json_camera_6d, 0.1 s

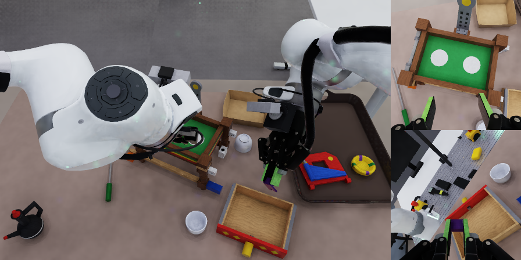R 173 110 680, -35 93 -9, -55 -13 83, 22. L -56 17 678, 11 18 98, 98 13 -14, 70. Camera 743, 0 -63 -78
{"right": {"position": [0.173, 0.110, 0.680], "rotation": [-0.759, -0.334, -0.558, -0.550, -0.128, 0.825], "gripper": 0.022}, "left": {"position": [-0.056, 0.017, 0.678], "rotation": [0.150, -0.975, 0.163, 0.982, 0.128, -0.137], "gripper": 0.070}}

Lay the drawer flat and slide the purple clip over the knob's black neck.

{"right": {"position": [0.170, 0.117, 0.682], "rotation": [-0.724, -0.335, -0.603, -0.593, -0.144, 0.792], "gripper": 0.000}, "left": {"position": [-0.070, 0.010, 0.681], "rotation": [0.144, -0.974, 0.172, 0.984, 0.122, -0.133], "gripper": 0.070}}
